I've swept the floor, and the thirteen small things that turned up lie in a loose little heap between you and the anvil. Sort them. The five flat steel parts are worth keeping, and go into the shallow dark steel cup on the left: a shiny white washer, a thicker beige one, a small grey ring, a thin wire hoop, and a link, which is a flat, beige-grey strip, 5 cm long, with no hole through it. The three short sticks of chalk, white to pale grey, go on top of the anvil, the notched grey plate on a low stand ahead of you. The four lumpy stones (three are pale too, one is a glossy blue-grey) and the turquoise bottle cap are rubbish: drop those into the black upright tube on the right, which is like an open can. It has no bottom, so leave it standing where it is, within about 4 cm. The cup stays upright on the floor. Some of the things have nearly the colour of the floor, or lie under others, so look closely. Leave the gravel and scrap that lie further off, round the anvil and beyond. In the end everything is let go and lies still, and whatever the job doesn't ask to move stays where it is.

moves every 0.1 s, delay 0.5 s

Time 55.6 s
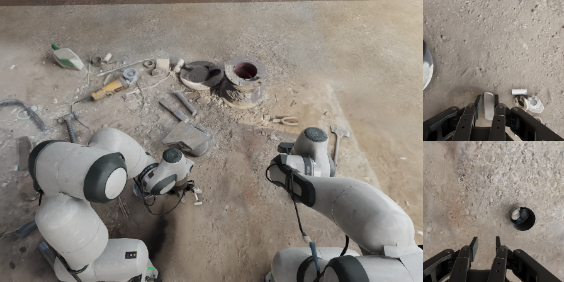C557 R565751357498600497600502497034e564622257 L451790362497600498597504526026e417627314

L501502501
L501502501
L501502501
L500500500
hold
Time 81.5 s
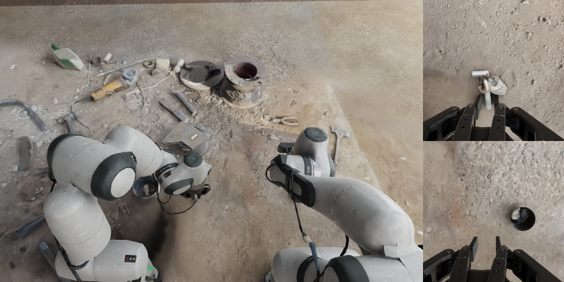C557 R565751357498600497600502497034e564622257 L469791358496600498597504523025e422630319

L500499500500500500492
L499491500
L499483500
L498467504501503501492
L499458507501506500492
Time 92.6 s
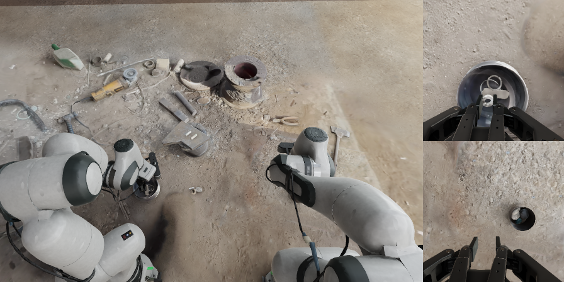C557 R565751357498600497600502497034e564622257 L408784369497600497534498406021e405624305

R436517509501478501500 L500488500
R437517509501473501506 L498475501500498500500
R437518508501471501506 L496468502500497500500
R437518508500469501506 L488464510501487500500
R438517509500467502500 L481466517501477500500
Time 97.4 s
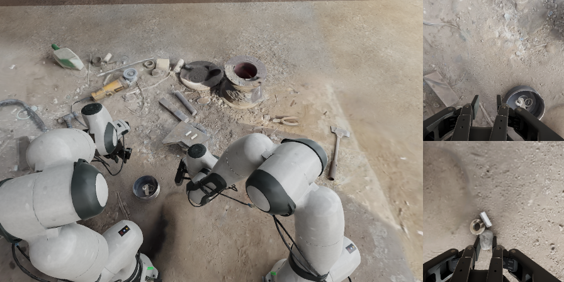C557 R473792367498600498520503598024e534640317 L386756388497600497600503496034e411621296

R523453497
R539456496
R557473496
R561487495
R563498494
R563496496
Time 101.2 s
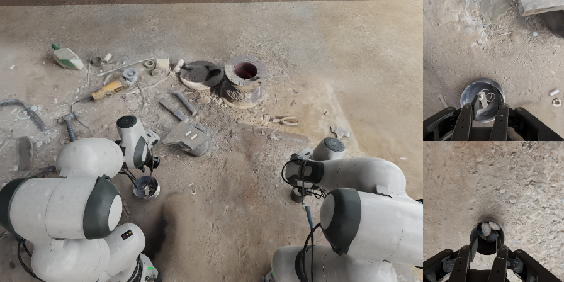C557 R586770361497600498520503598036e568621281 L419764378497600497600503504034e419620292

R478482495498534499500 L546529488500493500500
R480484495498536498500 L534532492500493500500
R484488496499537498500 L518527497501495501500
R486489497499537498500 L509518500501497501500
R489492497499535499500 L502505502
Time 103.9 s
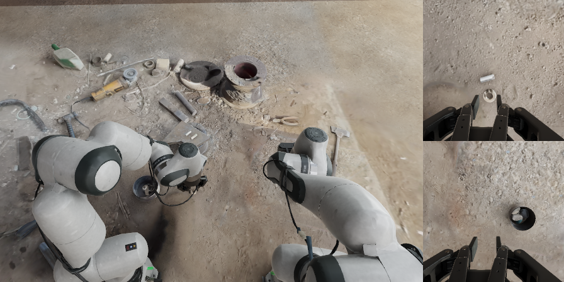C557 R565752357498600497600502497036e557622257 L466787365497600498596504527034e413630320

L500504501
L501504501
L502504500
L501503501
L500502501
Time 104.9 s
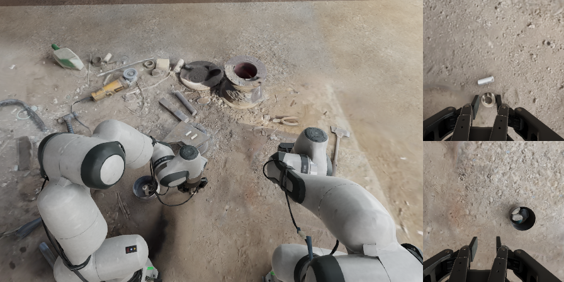C557 R565752357498600497600502497036e557622257 L466791365497600498596504527034e414633324

L500500500
hold
hold
hold
L500499500500500500465
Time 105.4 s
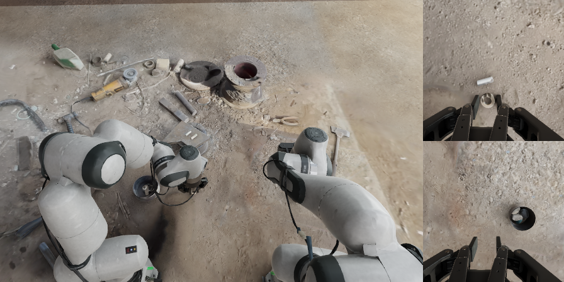C557 R565752357498600497600502497036e557622257 L466792365497600498596503527034e414633325

L500499500500500500465
L499499500500500500469
L498500499500500500474
L499500499500500500474
L499500500500500500474
hold
L500491500
L500483500
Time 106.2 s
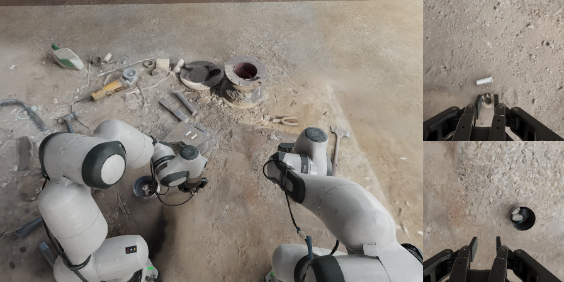C557 R565752357498600497600502497036e557622257 L466792365497600498596503528026e414633324

L497466500
L496457499
L477453498
L460456497
L441471496e542490421
L432480497e527497441
L429489497e509499466
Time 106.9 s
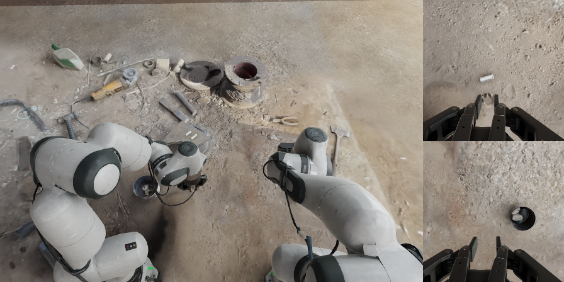C557 R565752357498600497600502497036e557622257 L465783366498600498596503528026e415628314

L435497498
L443509500
L443517501
L464532500
L484539502
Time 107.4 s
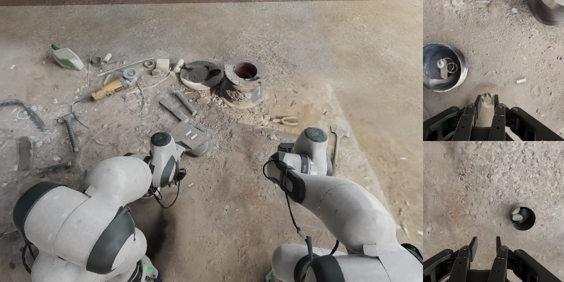C557 R565752357498600497600502497036e557622257 L440767365496600498596504528026e427621283

L499531504
L498520504
L499507504
L502502502
L502499502
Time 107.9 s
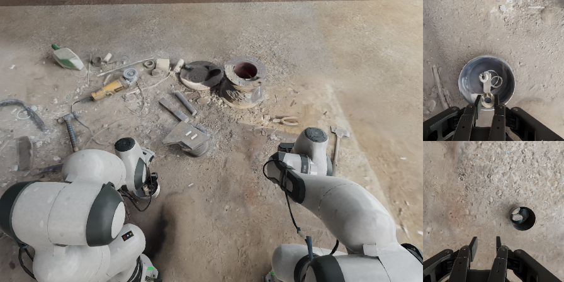C557 R565752357498600497600502497036e557622257 L413774363497600497596504528026e421620289

L501499501
L502499501
hold
hold
hold
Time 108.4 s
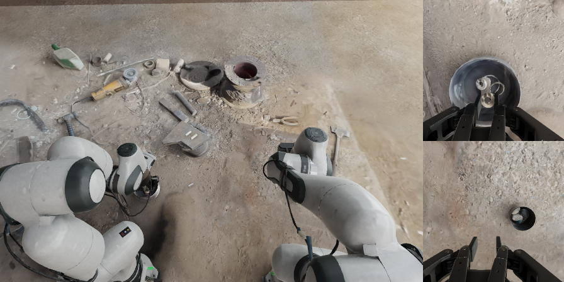C557 R565752357498600497600502497036e557622257 L413784364497600497596503528026e408623302

hold
hold
L500500500500500500514
L500500500500500500513
L500500500500500500513
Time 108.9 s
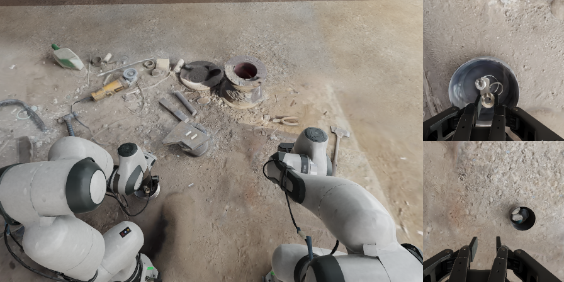C557 R565752357498600497600502497036e557622257 L413783364497600498596503528026e408622302

L500500500500500500506
L500490500
L500481500
L514468501499510501500
L530464503499519500500
L549478509499525499487
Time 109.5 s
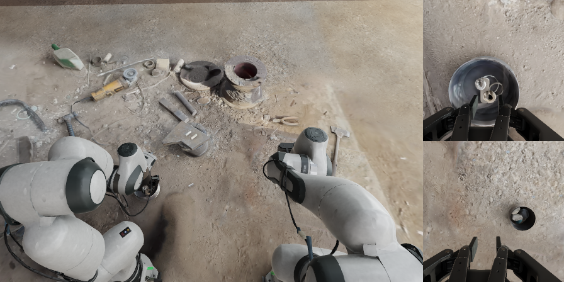C557 R565752357498600497600502497036e557622257 L413783364497600498596503528039e410622301

L554495510498530499487
L558510512498534498490
L558510515498536498500
L553514512499536499500
L551519512499535499500
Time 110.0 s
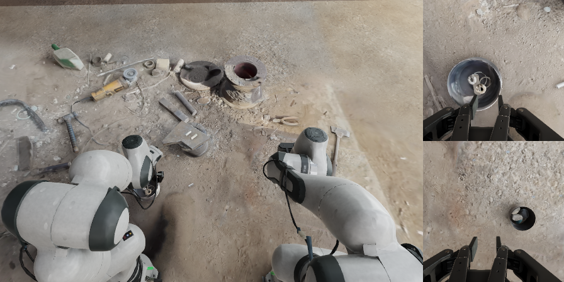C557 R565752357498600497600502497036e557622257 L422771366496600498600504508037e423621289

L537526510499532499500
L525529508499529499500
L512522505500521500500
L508515505500514500500
L502507503500507500500
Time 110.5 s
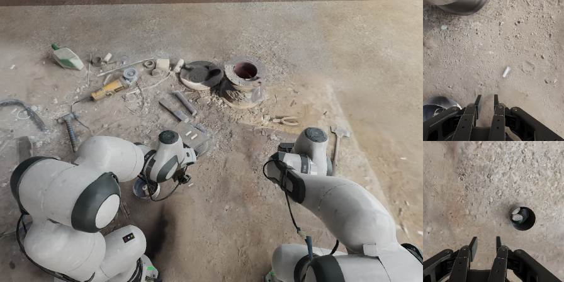C557 R565752357498600497600502497036e557622257 L452775371497600498583501444025e417623302

L500503501
hold
hold
hold
hold
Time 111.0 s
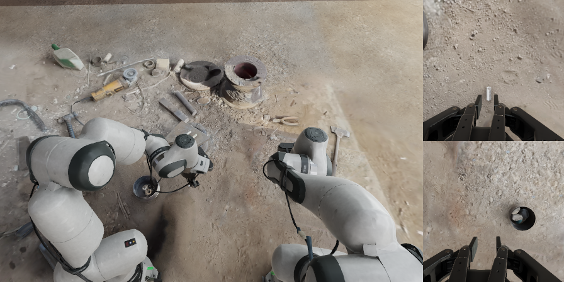C557 R565752357498600497600502497036e557622257 L462785373497600497554499416025e408631322

hold
L500503500501498501500
L500506500501497501500
L501507500500498500500
L502507500500498499500
L501508501500497499500
L501507500
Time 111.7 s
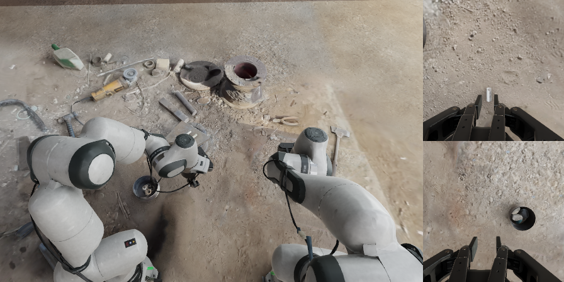C557 R565752357498600497600502497036e557622257 L462785373497600497553499415025e408632323

L502507500
L501507502
L501507501
L501506501
L501504501
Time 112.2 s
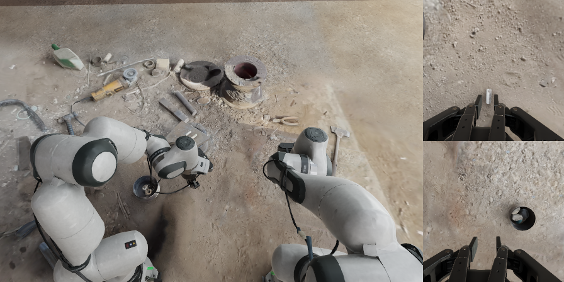C557 R565752357498600497600502497036e557622257 L462788373497600497557500418025e409633325

L501503501500500500474
L501502500500500500474
L501502501500500500478
L501502501500500500488
L501502500500500500491
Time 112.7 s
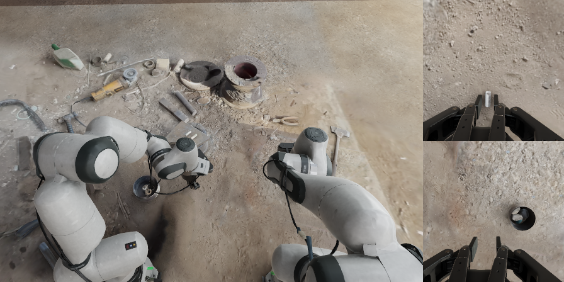C557 R565752357498600497600502497036e557622257 L462791373497600497557499418025e409635327

L500501500500500500491
L500501499500500500491
hold
hold
L500500500
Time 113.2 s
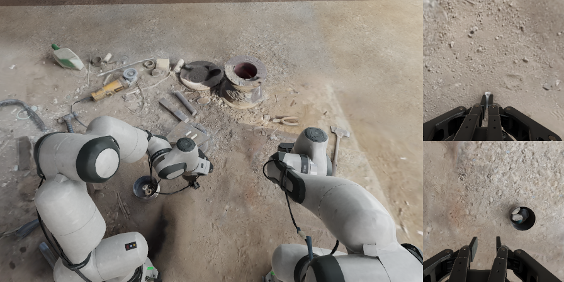C557 R565752357498600497600502497036e557622257 L462791373497600498557500418009e409635327

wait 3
L500491500
L500482500
L498463505
L496451509501499500491
L493446524501498499491
L490448536501498499491
L490454549501498498491
L490459553501498498491
L490468557501498498491
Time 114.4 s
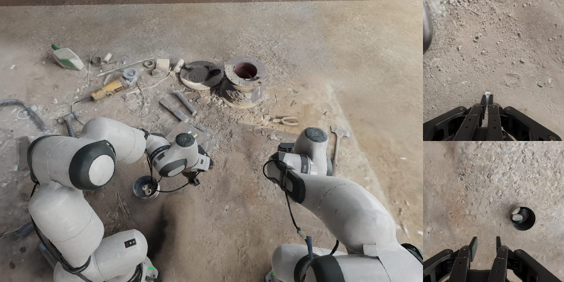C557 R565752357498600497600502497036e557622257 L463782375498600498558500418008e409631321

L490473560501497497491
L490484561501497497491
L490491559501498498491
L493502550501498499491e494523534
L494507544501498499491e498522530
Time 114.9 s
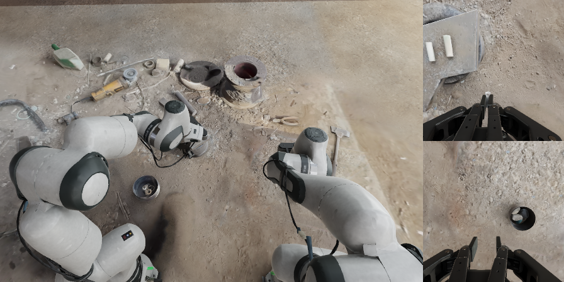C557 R565752357498600497600502497036e557622257 L458757398501600502561501421008e409626311

L497515527501499499491
L499519517501499500491
L499517506
L502510503
hold
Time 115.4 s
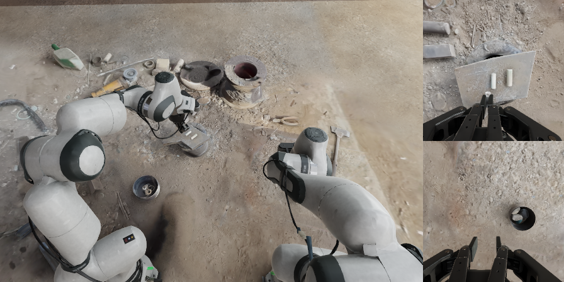C557 R565752357498600497600502497036e557622257 L452753428506600504565499424008e400636327

hold
hold
hold
hold
hold
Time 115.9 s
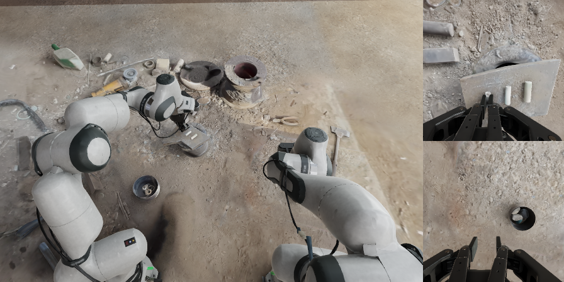C557 R565752357498600497600502497036e557622257 L451761434506600504566499425008e400642335

L500499500501500500514
L500498500500500500513
L500499500500500500512
hold
L501490500
L501480500
L494463495
L488454491
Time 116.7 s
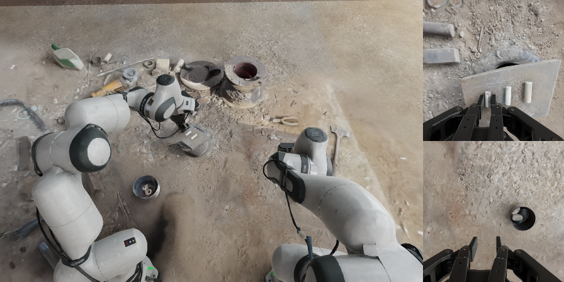C557 R565752357498600497600502497036e557622257 L451761434506600505566500425019e400642334

L483459486
L482470484
L487484487499500499540
L491489492500500499540
L498495496500501499540
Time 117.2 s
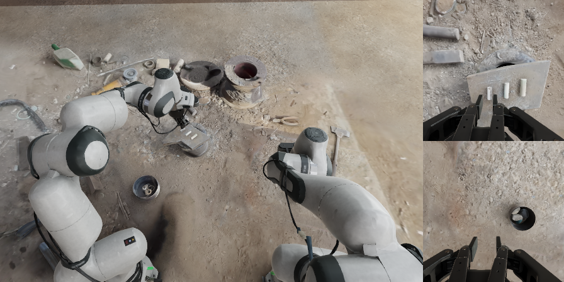C557 R565752357498600497600502497036e557622257 L450751433506600506567500425021e401638330

L500499498500501500540
L500500500500500500540
L500500501500500500536
L500500501500500500527
L500500501500500500518
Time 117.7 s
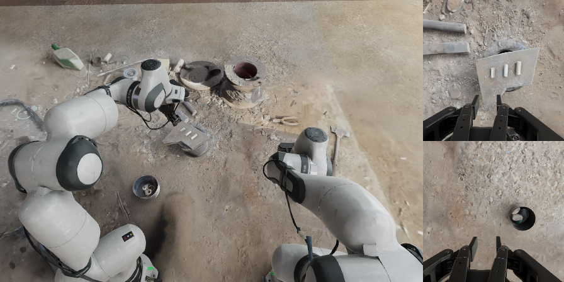C557 R565752357498600497600502497036e557622257 L443739428506600505567500425038e401630319

L500500501500500500509
hold
hold
hold
hold
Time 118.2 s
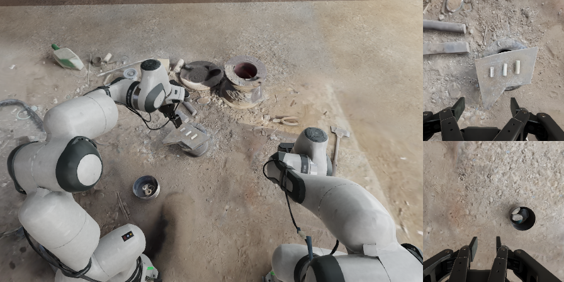C557 R565752357498600497600502497036e557622257 L443738428506600505566500425084e402630318

hold
hold
hold
hold
hold
